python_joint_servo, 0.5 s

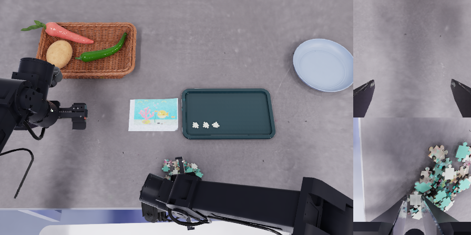R joints 69 100 58 -45 22 -27, 170 -45 20, 35 -8 -93, 93 11 34, 16. L joints -7 86 73 -62 -2 -7, 312 264 139, 24 0 -97, -1 -100 0, 87. Camera -4 -3 848, 41 -2 -91, -3 -100 1
right.servo_j([1.200, 1.742, 1.018, -0.781, 0.389, -0.478])
right.gripper.move(0.016)
left.servo_j([-0.121, 1.504, 1.272, -1.088, -0.042, -0.130])
left.gripper.move(0.087)

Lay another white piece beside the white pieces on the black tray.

right.servo_j([1.207, 1.728, 1.029, -0.809, 0.389, -0.472])
right.gripper.move(0.015)
left.gripper.move(0.088)
